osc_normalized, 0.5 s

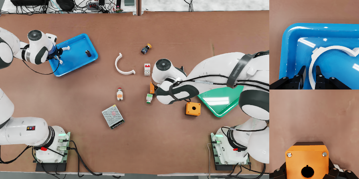R 311 -110 38, -1 0 -100, -100 2 1, 72. L 562 598 29, 21 13 -97, 51 -86 -1, 24. Camera -76 2 1064, 35 3 -94, 1 -100 -3

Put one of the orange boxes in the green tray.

[0.010, -0.112, 0.292, -0.003, 0.000, 0.036, 0.28, -0.016, -0.092, 0.288, -0.020, 0.001, -0.004, 0.47]
